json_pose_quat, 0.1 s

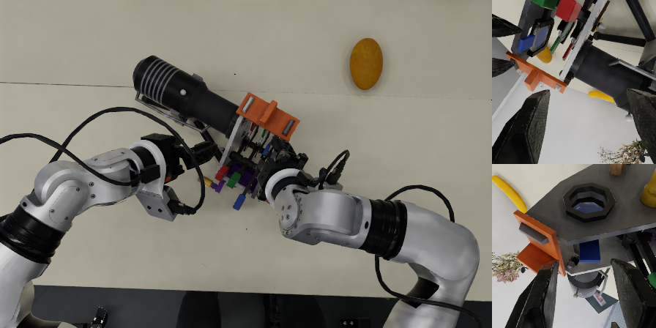R 331 -18 186, 69 22 -69, -70 41 -58, 38. L 333 95 211, 48 -51 -71, 25 86 -45, 59. Camera 144 13 840, 25 1 -97, 3 -100 0
{"right": {"position": [0.331, -0.018, 0.186], "rotation": [0.377, -0.531, 0.749, -0.121], "gripper": 0.038}, "left": {"position": [0.333, 0.095, 0.211], "rotation": [0.275, 0.057, 0.924, -0.258], "gripper": 0.059}}

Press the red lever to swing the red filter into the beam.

{"right": {"position": [0.323, -0.020, 0.200], "rotation": [0.375, -0.534, 0.749, -0.117], "gripper": 0.039}, "left": {"position": [0.331, 0.093, 0.210], "rotation": [0.278, 0.056, 0.923, -0.259], "gripper": 0.056}}
